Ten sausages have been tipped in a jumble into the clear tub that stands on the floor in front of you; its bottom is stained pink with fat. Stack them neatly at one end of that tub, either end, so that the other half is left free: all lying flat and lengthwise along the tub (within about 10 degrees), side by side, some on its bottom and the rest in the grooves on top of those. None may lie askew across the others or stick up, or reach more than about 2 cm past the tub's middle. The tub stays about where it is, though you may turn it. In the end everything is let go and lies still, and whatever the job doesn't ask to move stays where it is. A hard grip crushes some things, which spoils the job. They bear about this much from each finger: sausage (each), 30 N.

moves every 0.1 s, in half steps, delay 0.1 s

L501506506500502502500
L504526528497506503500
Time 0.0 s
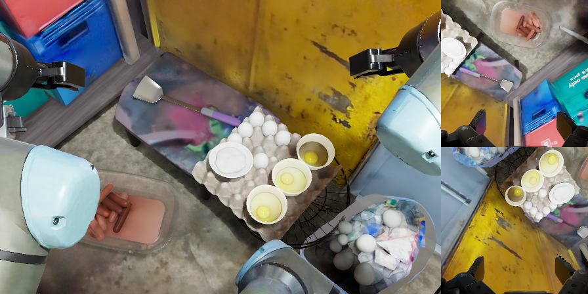C562 R564633353498588547400502493087 L433634346499588547400500497087

L508556555492514508500
L510592582487522513500
L510624599484530517500
L507658606481534518500
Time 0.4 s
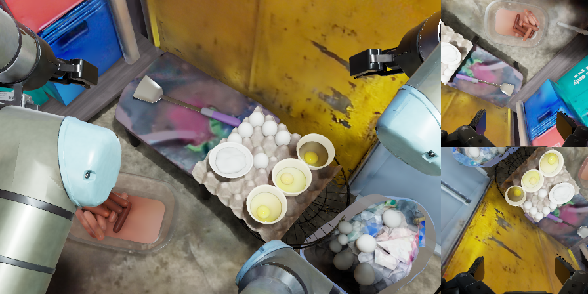C562 R564633353498588547400502493087 L435648359497591541401493509087

L499690604480540518500
L491718592476544517500
L481740574474548517500
L475752546474548515500
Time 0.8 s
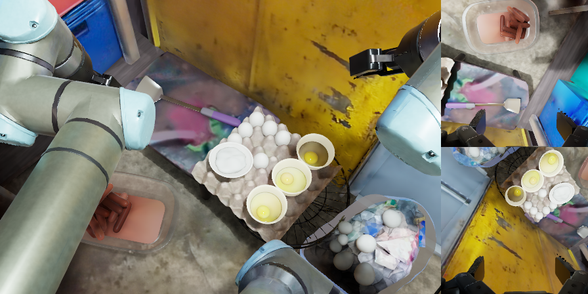C562 R564633353498588547400502493087 L434686376497596528408486537087

L469758518475550511500
L466754488475548509500
L463744463474548504500
L466722441477544503500
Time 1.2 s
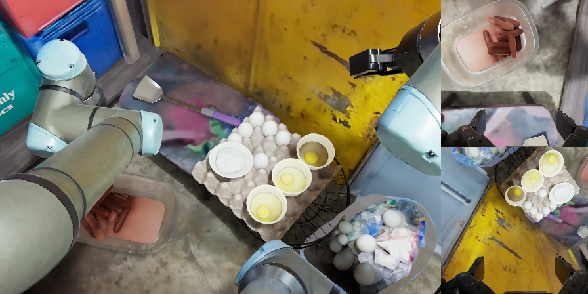C562 R564633353498588547400502493087 L428732376497599514425488565087

L469698429480542499500
L474664424484536500500
L477632429486530499500
L485594441488522497500
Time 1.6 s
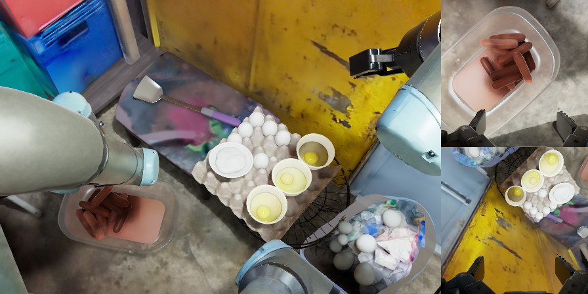C562 R564633353498588547400502493087 L423764363499600503443497582087

L492558461492512498500
L498524483
L499506496
hold
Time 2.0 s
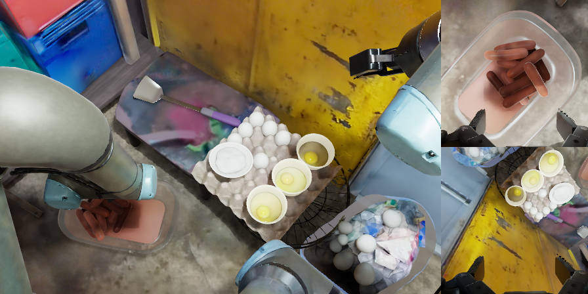C562 R564633353498588547400502493087 L422771358500600500447500585087

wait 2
L497506503498496502500
L490518508491486504500
L480534514484472509500
L471546518476458515500
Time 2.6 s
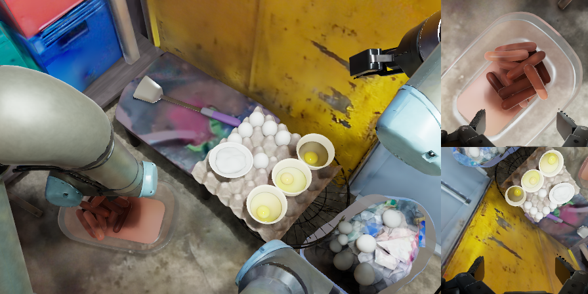C562 R564633353498588547400502493087 L420774359498600495441503581087

L465554521471450520500
L461554520470446526500
L462550516471448528500
L467540511475454527500
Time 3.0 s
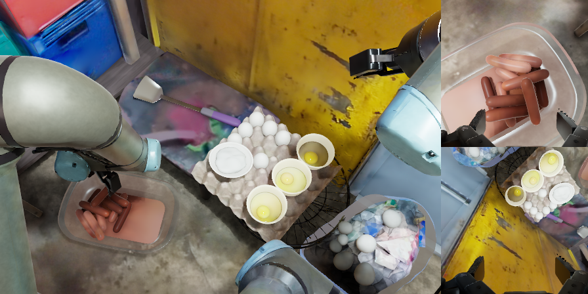C562 R564633353498588547400502493087 L414783363488596474418505556087

L473530510481464522500
L482518506488478516500
L491508502494490507500
hold
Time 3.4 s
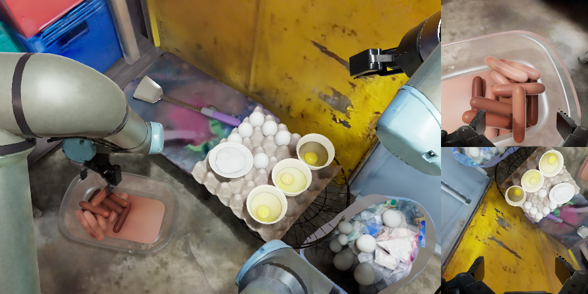C562 R564633353498588547400502493087 L410787364483591463409500541087

hold
hold
hold
L497510493500500500460
L495520487498500502460
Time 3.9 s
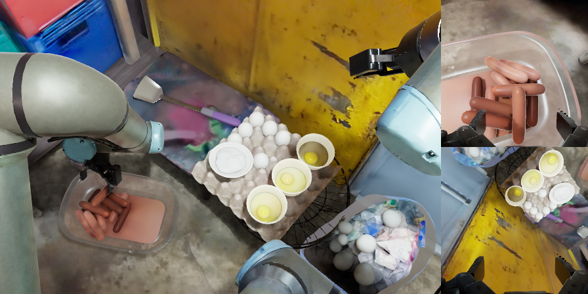C562 R564633353498588547400502493087 L410787364483591463409500541086

L492528482498500502460
L490526481498500502466
L490526481500500500481
L490526479498500500490
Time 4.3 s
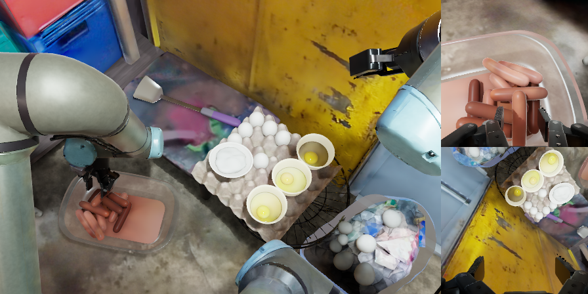C562 R564633353498588547400502493087 L409792361483591462409500541036

L492528482
L493530484
L495530487
L493528486
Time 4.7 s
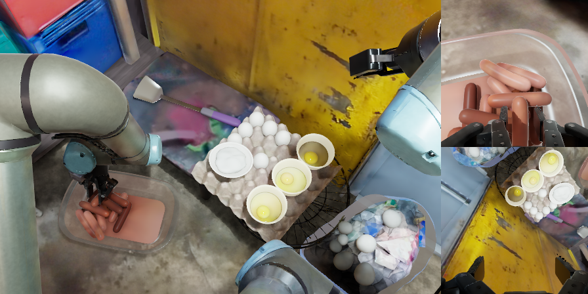C562 R564633353498588547400502493087 L407797358483591461409501541035

L494520490
L495514493
L499506496502500502485
L498502498502500502485
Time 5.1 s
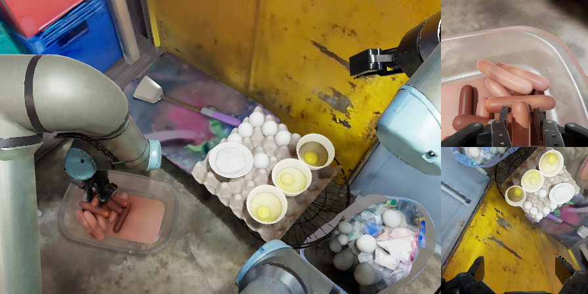C562 R564633353498588547400502493087 L407800357483591462409500541035

L500498498500500500485
hold
L500490502
L500484502
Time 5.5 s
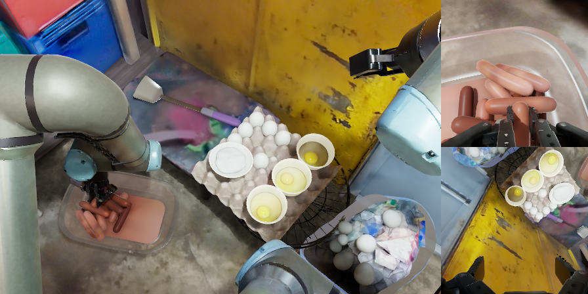C562 R564633353498588547400502493087 L407800356483591461409500541021

L500462500
L500446498
L520426484505516495500
L538420468510530490500
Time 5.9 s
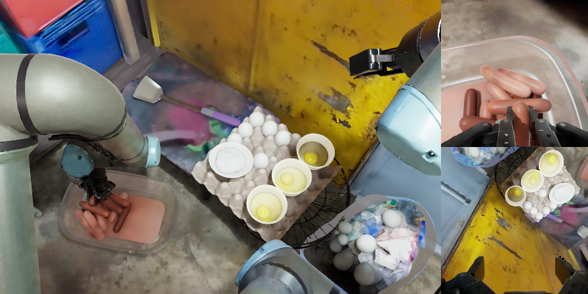C562 R564633353498588547400502493087 L407791356483591462410501543021

L564418445515542487500
L575420439514540485500
L555450457509526490500
L524478483503512495500
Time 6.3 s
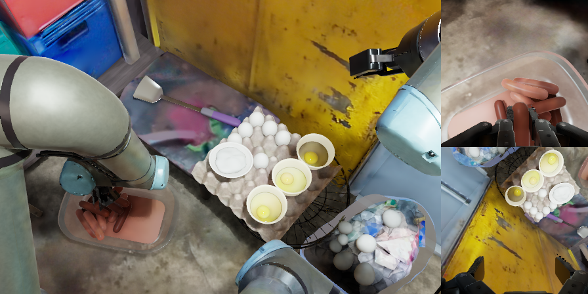C562 R564633353498588547400502493087 L419777346483595474423503563021

hold
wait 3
L500504498498502500500
L505512497499510496500
L511524496498520491500
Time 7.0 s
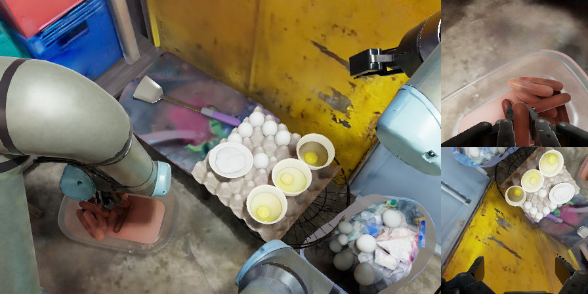C562 R564633353498588547400502493087 L419778346483595474424504565021

L520536494499532487500
L523546489497540485500
L526554485498548481500
L529556482499554479500
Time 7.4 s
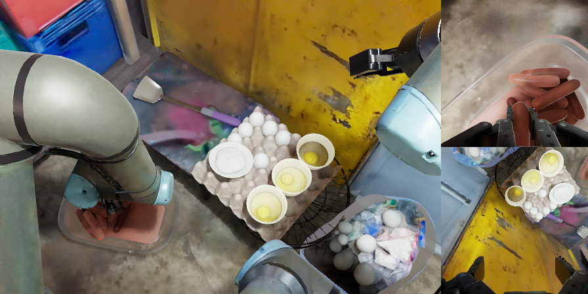C562 R564633353498588547400502493087 L423786344486596477442511581021

L532558478499558479500
L532556475499562479500
L530554474499560479500
L529548474501558480500
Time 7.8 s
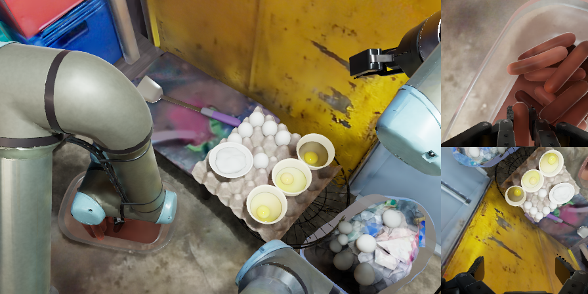C562 R564633353498588547400502493087 L428796340491598481478517596021

L527544473502554482500
L522536474502550484500
L519530478501542488500
L514520483500530490500
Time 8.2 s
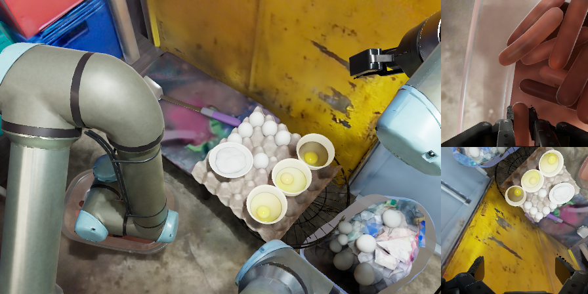C562 R564633353498588547400502493087 L432803336496599484511517598021

L511512488501518494500
L505504495501508496500
hold
hold
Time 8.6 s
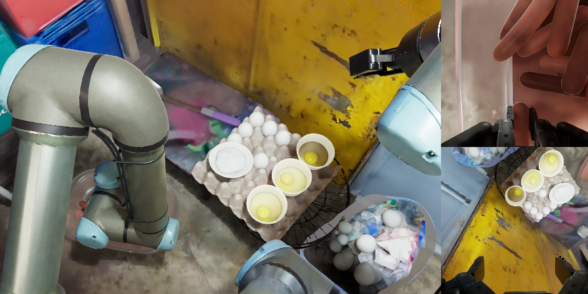C562 R564633353498588547400502493087 L434805334497599485520516597021

hold
hold
L498510500
L498518498
L498524498
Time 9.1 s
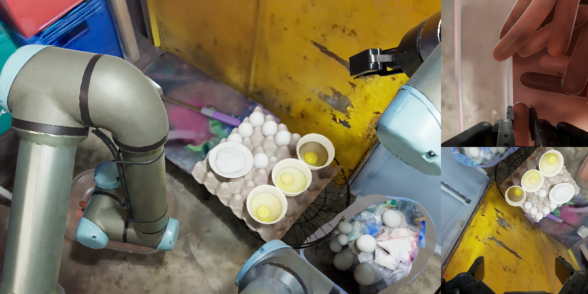C562 R564633353498588547400502493087 L433806334497599485519516597021

L500522498
L500516500
L500512500
L500506500500500500506
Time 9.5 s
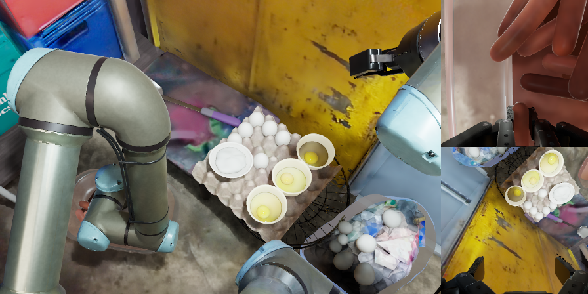C562 R564633353498588547400502493087 L433809334497599484519516597021

L500504500500500500506
L502498500500500500506
L502496502
L502484502
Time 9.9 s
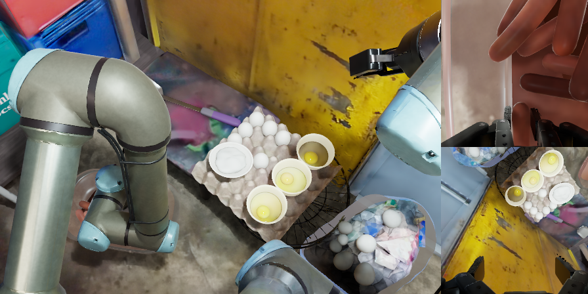C562 R564633353498588547400502493087 L433809334497599484519516597027

L501474504
L499446514487510495510
L497426524474518490510
L493406539468528489509
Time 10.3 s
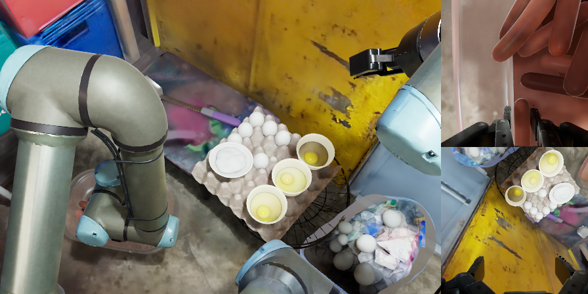C562 R564633353498588547400502493087 L433801336499597477525523594036

L493404539467528491500
L491410547471534491500
L490416551474534490500
L492450533487524493500
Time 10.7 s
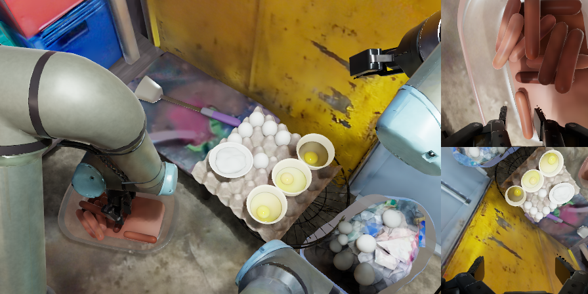C562 R564633353498588547400502493087 L432785343498591458545538581036

L496476516495510497500
hold
hold
hold
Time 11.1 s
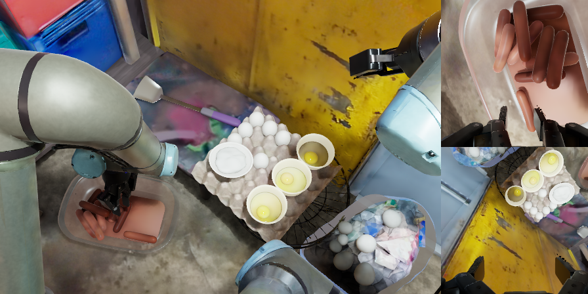C562 R564633353498588547400502493087 L431782345497590456549539578036

hold
L498510518500508498500
L493534558498528489500
L490560590494546482500
L490558582494544482500
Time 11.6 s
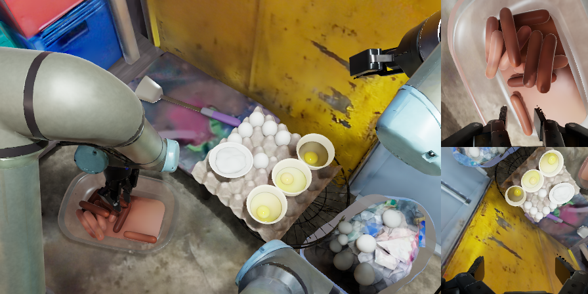C562 R564633353498588547400502493087 L431787354496590456562537570036

L495532540496524491500
L498510508498506498500
L498502498
hold
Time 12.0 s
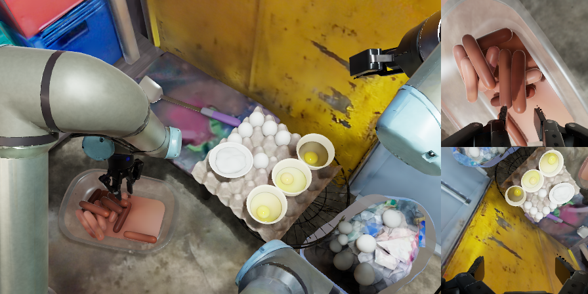C562 R564633353498588547400502493087 L430791359495589455570535562036

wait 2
L495510497
L489520495502498500500
L489518495
L496518489
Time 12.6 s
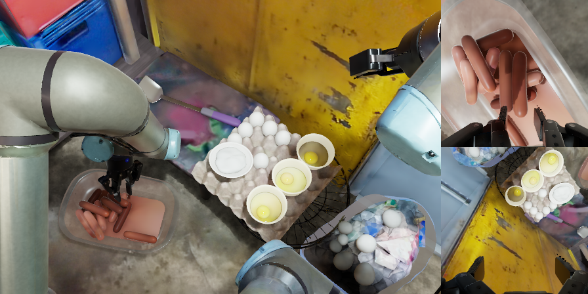C562 R564633353498588547400502493087 L428794359495590456569535563036

L502520482
L505528479
L506524483
L505516487
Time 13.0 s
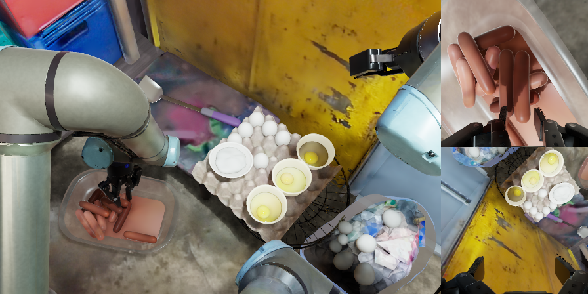C562 R564633353498588547400502493087 L429798356495590456569535563036

L504510491
L503506495498500500484
L503504497498500500484
L502500498500500500485
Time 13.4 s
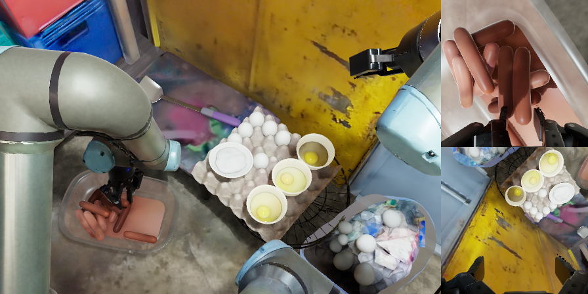C562 R564633353498588547400502493087 L429799355495589455569535563021

hold
L500492498
L500482500
L500460500
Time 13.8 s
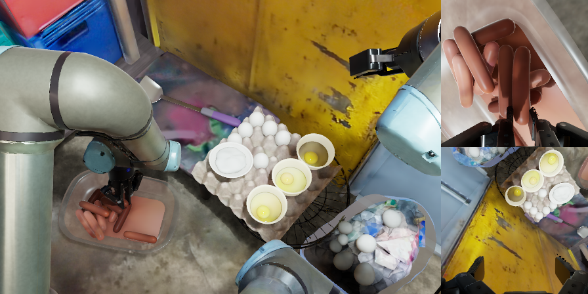C562 R564633353498588547400502493087 L429798354495589455569535563021

L500444500
L520428486515496507500
L540422470528490512500
L567420450539486519500
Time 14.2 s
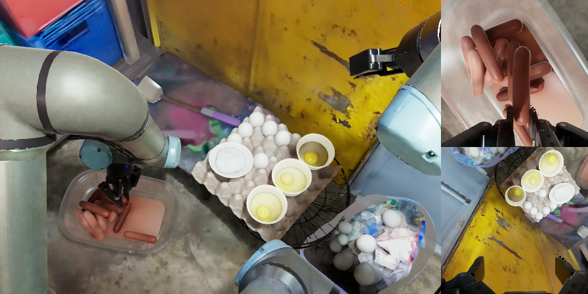C562 R564633353498588547400502493087 L432787352493592462566533567021

L576422445539484519500
L554450461526490512500
L522478484511496505500
hold
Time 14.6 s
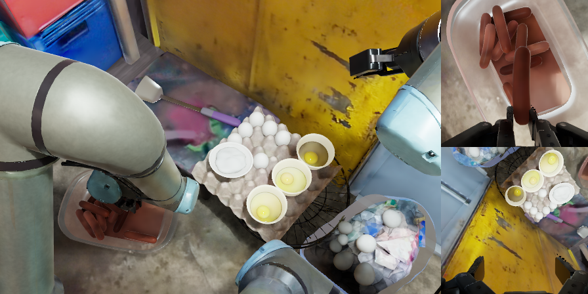C562 R564633353498588547400502493087 L442777345487597478559525577021

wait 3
L502506500500498502500
L509518498503494505500
L517536496508486510500
L527552490511478513500
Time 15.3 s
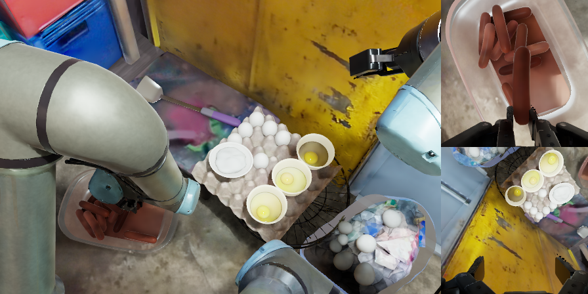C562 R564633353498588547400502493087 L443780345486597479555525579021

L530564484515472516500
L533568479517470516500
L532568475519468517500
L529562474519468515500
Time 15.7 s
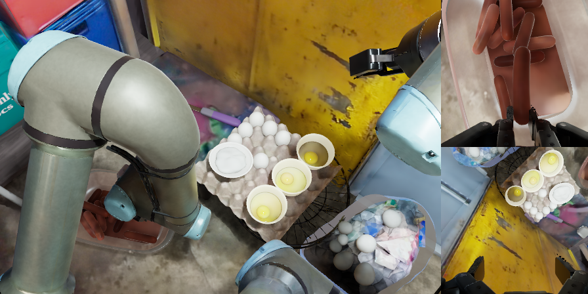C562 R564633353498588547400502493087 L449792342479597486537521590021

L525554473520468513500
L518544475518474510500
L513532480515480507500
L505520487509488506500
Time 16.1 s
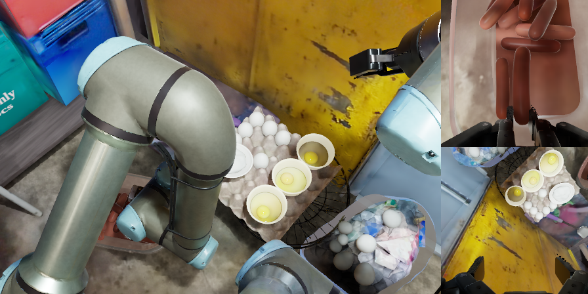C562 R564633353498588547400502493087 L453800338474596493520512597021

L502508492505494503500
hold
hold
hold
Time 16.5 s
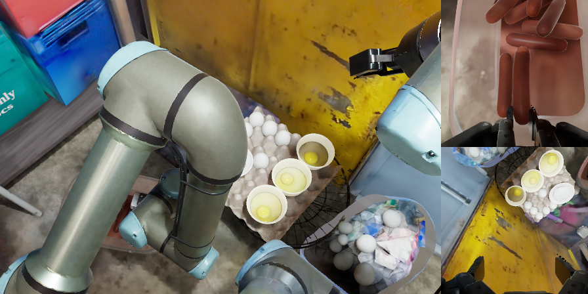C562 R564633353498588547400502493087 L453801337473596495517510598021

hold
L498508498
L498518498
L498524500
L500522502
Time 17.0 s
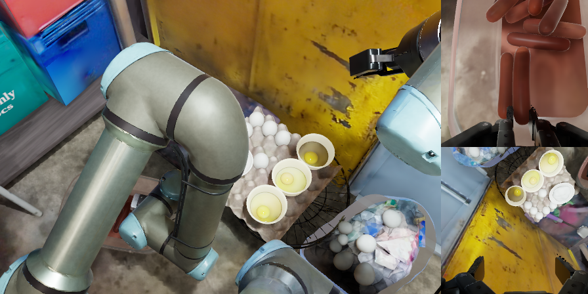C562 R564633353498588547400502493087 L453804336473596495517510598021

L500516502
L498512500
L500506502500500500506
L500502502500500500506
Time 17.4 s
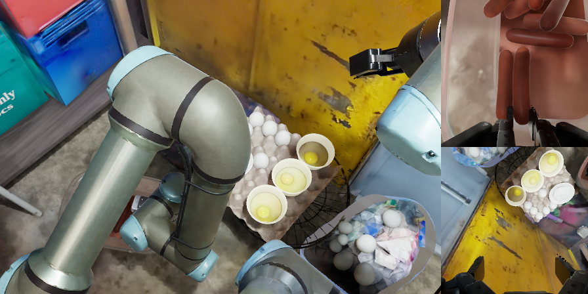C562 R564633353498588547400502493087 L453806336473596495517510598021

L502498502500500500505
L502496502
L505484503
L506474501
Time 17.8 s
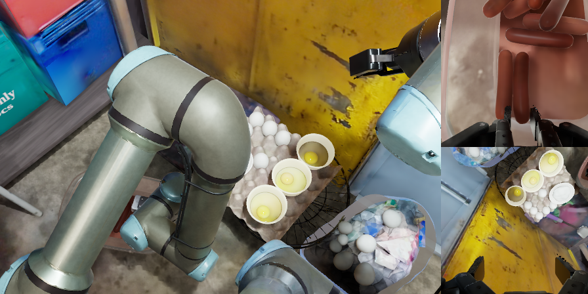C562 R564633353498588547400502493087 L453805337473596495517510598026

L496446507498502483510
L483428513495506466510
L467410517492508455510
L465408519492510455500
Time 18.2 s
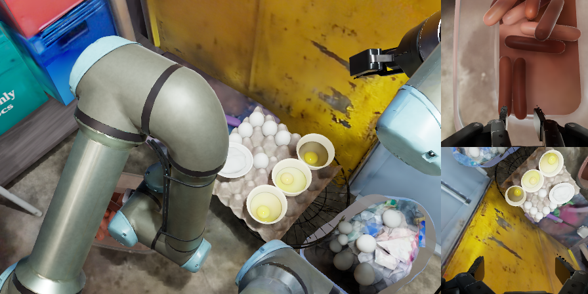C562 R564633353498588547400502493087 L451794338489599493522510597036

L460410522491512457500
L458416523491514457500
L473450519494508472500
L488478509499502487500
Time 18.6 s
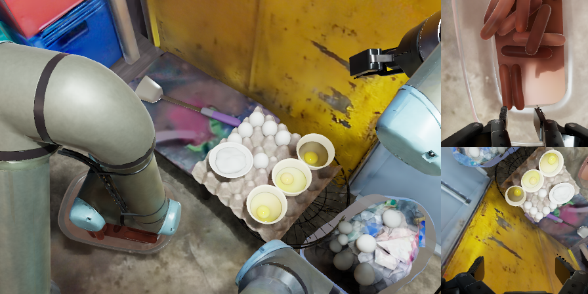C562 R564633353498588547400502493087 L443779342513598487531509595036

hold
hold
hold
hold
